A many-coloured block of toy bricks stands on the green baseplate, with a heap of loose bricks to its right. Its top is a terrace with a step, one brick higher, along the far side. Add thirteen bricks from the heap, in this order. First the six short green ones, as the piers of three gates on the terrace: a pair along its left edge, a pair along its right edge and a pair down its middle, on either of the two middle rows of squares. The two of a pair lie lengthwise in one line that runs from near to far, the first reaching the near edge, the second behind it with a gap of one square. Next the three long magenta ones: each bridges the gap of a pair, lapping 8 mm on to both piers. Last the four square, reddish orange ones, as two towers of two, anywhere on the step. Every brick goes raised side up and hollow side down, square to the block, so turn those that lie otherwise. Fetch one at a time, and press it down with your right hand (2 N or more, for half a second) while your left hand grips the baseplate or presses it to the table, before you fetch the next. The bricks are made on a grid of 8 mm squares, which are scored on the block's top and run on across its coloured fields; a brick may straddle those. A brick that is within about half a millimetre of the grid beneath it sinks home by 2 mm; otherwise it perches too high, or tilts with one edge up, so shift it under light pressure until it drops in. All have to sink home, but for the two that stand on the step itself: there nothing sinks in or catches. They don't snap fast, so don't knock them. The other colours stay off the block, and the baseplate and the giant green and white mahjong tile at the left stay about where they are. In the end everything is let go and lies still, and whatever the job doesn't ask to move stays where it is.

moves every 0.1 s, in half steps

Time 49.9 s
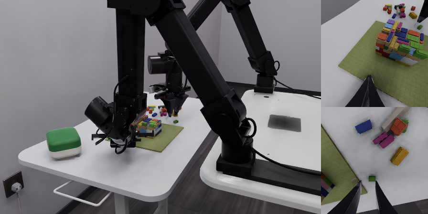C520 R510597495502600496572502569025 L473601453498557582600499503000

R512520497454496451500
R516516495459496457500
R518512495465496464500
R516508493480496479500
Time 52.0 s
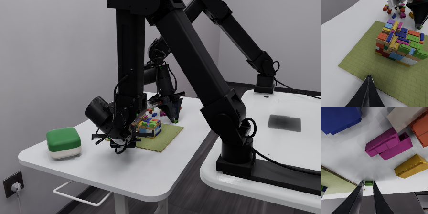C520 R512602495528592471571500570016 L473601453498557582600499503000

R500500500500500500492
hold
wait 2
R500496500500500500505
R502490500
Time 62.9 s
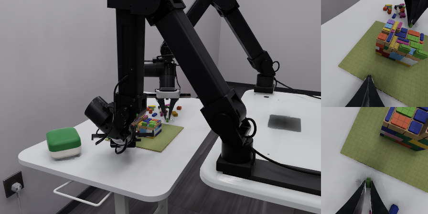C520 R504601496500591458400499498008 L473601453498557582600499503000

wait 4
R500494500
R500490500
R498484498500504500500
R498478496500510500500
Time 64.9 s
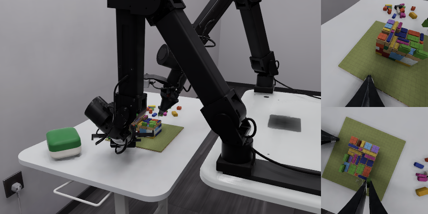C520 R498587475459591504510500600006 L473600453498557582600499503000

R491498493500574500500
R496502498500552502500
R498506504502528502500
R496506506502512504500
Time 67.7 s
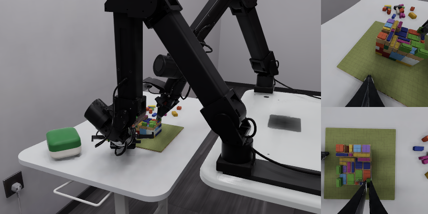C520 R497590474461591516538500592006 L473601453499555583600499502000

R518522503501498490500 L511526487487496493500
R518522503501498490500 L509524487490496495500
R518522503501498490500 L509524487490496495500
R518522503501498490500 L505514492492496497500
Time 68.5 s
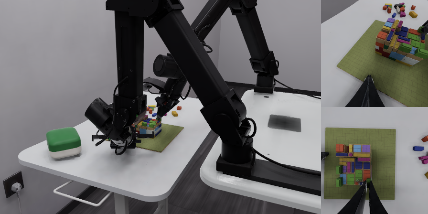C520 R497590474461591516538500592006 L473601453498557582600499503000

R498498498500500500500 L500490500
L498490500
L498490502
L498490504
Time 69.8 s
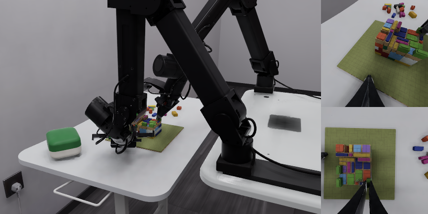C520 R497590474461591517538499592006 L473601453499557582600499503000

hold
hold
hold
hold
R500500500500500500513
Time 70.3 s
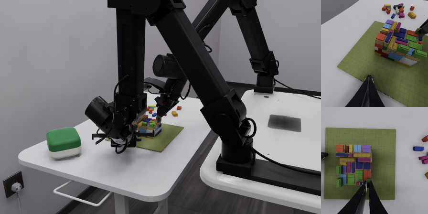C520 R497590474461591516538500592008 L473600453499557582600499502000

R500498500500500500513
R500494500500500500509
R500490500
R502484502
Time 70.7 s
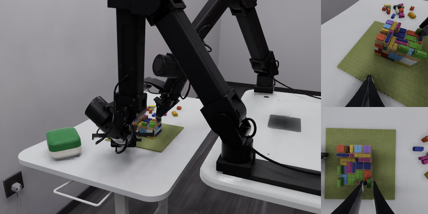C520 R497590474461591517538499592018 L473600453499557582600499502000

R502478502
R501476508500496500500
R501476514498492500500
R507488542498478494500
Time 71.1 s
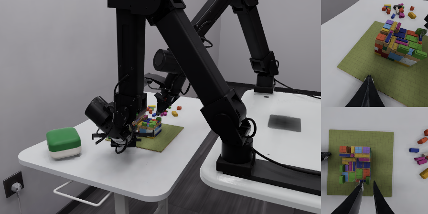C520 R498587476462591515535500594018 L473600453499557582600499502000

R511498565497466490500
R513510593499450486500
R513516605499438484500
R516520613501430482500
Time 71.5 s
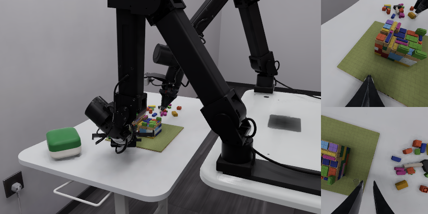C520 R501589495470595503508499600018 L473600453499557582600499502000

R518520613501428484500
R520520611503426484500
R522520611505426482500
R523520605507430481500
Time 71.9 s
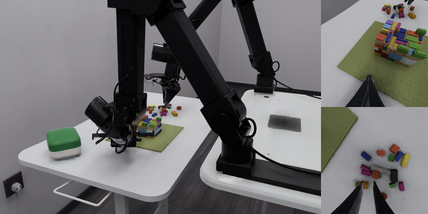C520 R503593519481598496469498595018 L473600453499557582600499502000

R525522596507432481500
R521518571505446488500
R515512547503460490500
R509506517500476494500
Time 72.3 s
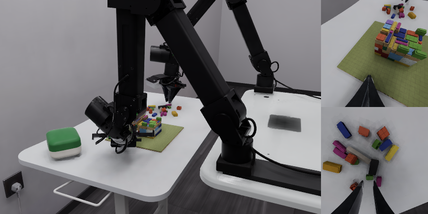C520 R506596533490599495443498582018 L473600453499557582600499502000

R506502502498488498500
R506500496
R506500494
R504500494
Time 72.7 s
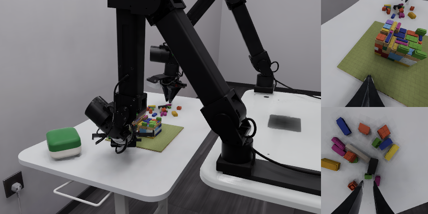C520 R506596533491599495441498581018 L473600453499557582600499502000

R504500496
R504500496
R504500498
hold
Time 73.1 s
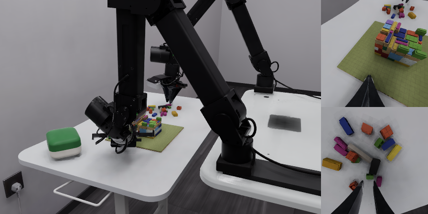C520 R507597532491599494440499580018 L473600453499557582600499502000

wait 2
R500510500504502496500
R500522500506502494500
R500526502506502494500
R500522502
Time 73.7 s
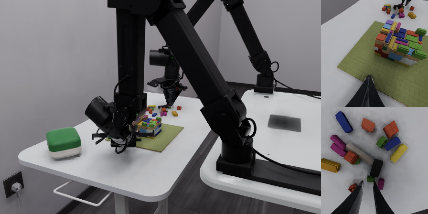C520 R507600532494600495440500580018 L473600453499557582600499502000

R494516504
R494514502
R496512502
R496508502
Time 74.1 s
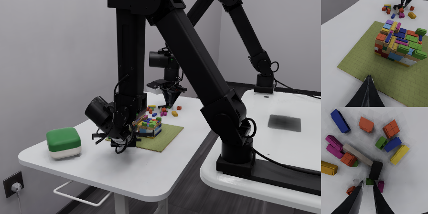C520 R507601532494600496440500580018 L473600453499557582600499502000

R496508502
R496508502
R496508502
R498508502
R498506502
R498506502
R498506502
R498506502
R498506502
R498506502
R498506502
R498506502
R498506502
R498500500
R500494500
R500490500
R502488500
R502482502498500502500
R502476502
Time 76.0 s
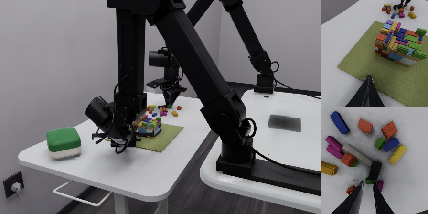C520 R507600532493600496441499581018 L473600453499557582600499502000

R502474500496500504500
R504474500494500504500
R502482500
R502490500
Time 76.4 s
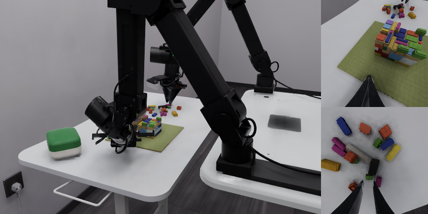C520 R506597533491599495441499581018 L473600453499557582600499502000

R504492498
R504492498
R504492498
R502492498
R502496498
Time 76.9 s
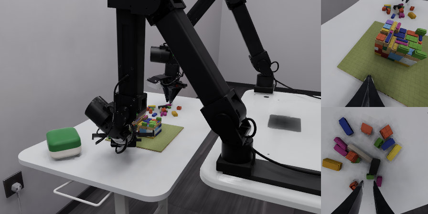C520 R507597532491599494441500581018 L473600453499557582600499502000

hold
hold
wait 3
R502504504487500517500
R504508506474498536500
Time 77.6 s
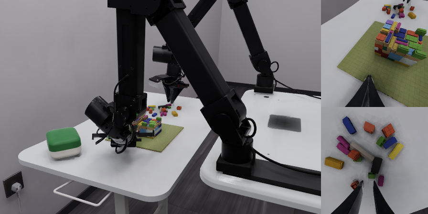C520 R509597532486598489441501581018 L473600453499557582600499502000

R499508508473498542500
R488504505475496542500
R484500499486496527500
R486500497493498515500
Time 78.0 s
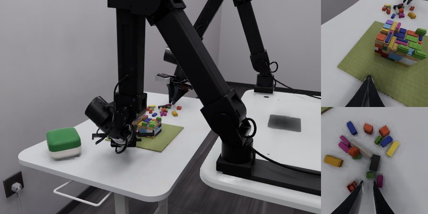C520 R509598534467591476441500581018 L473600453499557582600499502000

R486506495498498506500
R489514493
R491518493
R490518495
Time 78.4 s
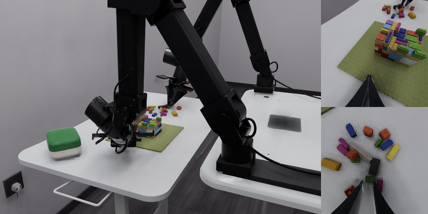C520 R507600533466591475440500580018 L473600453499557582600499502000

R492512497
R494508496
R494504496
R496504498
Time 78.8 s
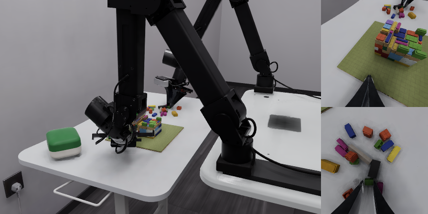C520 R507601533466591475440499580018 L473600453499557582600499502000

R496504498
R496504498
R498502498
hold
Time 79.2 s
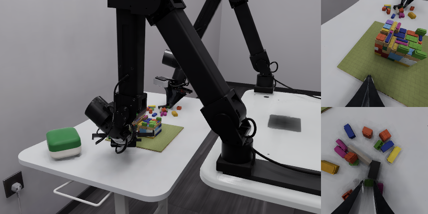C520 R507602532466591475440500580018 L473600453499557582600499502000

hold
hold
R500502500500500500491
R500502500500500500491
R500500500500500500494
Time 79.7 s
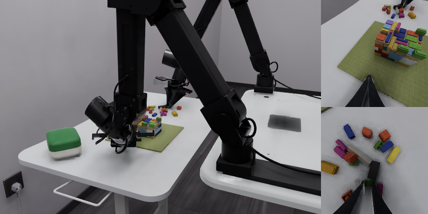C520 R506602532466591475441499580014 L473600453499557582600499502000

hold
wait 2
R500494500500500500506
R500488500
R502480498500504500500
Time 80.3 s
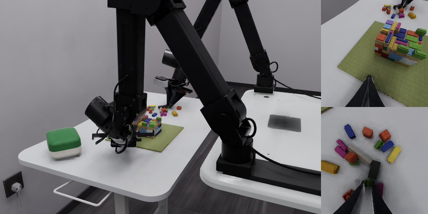C520 R507601532466591475441500581014 L473600453499557582600499502000

R502472494500510500500
R507474479500530500500
R514482469500548498500
R513488453498574500500
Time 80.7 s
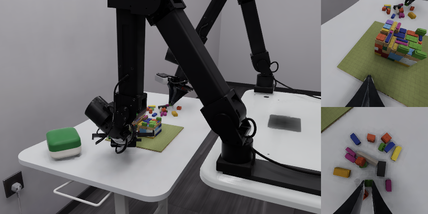C520 R509597527462591483458500591014 L473600453499557582600499502000

R510490447498594502500
R510492441498608504500
R510492443498614504500
R514494445498616504500
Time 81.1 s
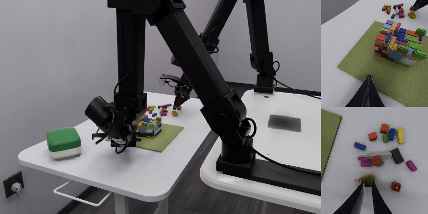C520 R512596513459591507518500598014 L473600453499557582600499502000

R518498449498616502500
R525504450498614500500
R527508452500612500500
R525512462502598500500
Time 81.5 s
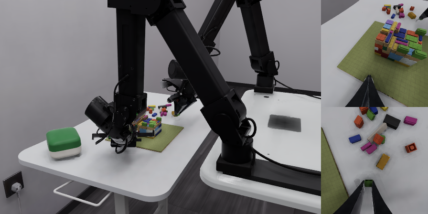C520 R515598500473592529575501567014 L473600453499557582600499502000

R524516472506584500500
R517514489506558502500
R512510499506534502500
R507506510506516502500
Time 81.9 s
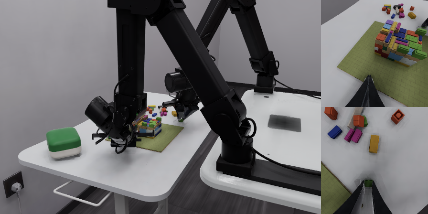C520 R517601495484592536592501539014 L473600453499557582600499502000

R503504510506506502500
R501502510506502502500
R501502510506500502500
R499502508506500502500
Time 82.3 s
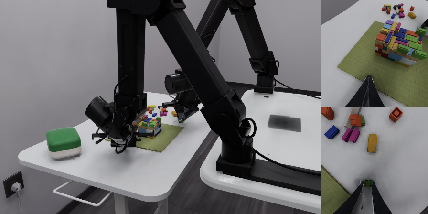C520 R517601495484592537593501537014 L473600453499557582600499502000

R499500508
R501500510
R501500510
R501500510
R501500508
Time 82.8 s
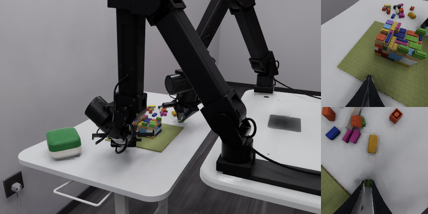C520 R517601496484591538593501537014 L473600453499557582600499502000

R500500506
R502500504
hold
hold
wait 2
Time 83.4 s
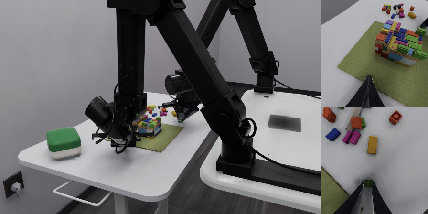C520 R517601496483591539593501537014 L473600453499557582600499502000

R502500502500500498514
R502500500500500498511
R500500500500500498506
R498498498
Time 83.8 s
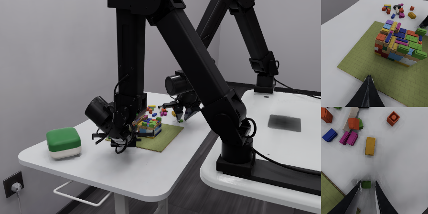C520 R518602497485590540593499537025 L473600453499557582600499502000

R496498496
R498498496
R498494496
R500492498
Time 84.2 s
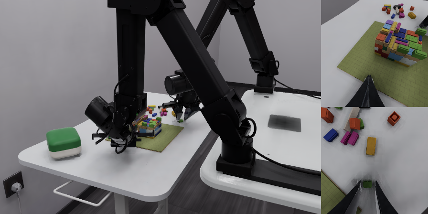C520 R517602497485591540593499537025 L473600453499557582600499502000

R500486498
R500480496
R500478494508500505500
R501480492519500509500
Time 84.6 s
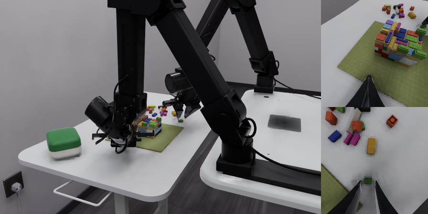C520 R518599496484590542593499537025 L473600453499557582600499502000

R502482494537500517500
R504488498552502522500
R506490500558502524500
R504488502560502526500
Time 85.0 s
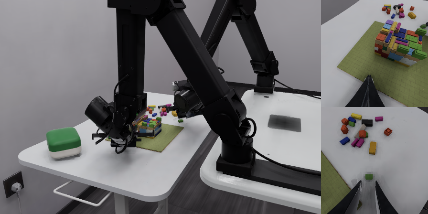C520 R518598493474571566593499538025 L473600453499557582600499502000

R500486504548502521500
R502486506535502516500
R498486506521502511500
R498490506510500505500
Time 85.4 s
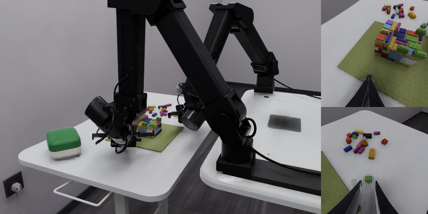C520 R519597493470555578593499536025 L473600453499557582600499502000

R498492504
R498494502
R498494502
R498494502
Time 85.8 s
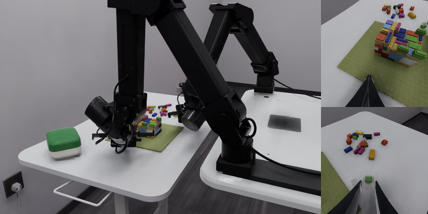C520 R519597494470554578593500536025 L473600453499557582600499502000

R498494502
R500496500
hold
hold
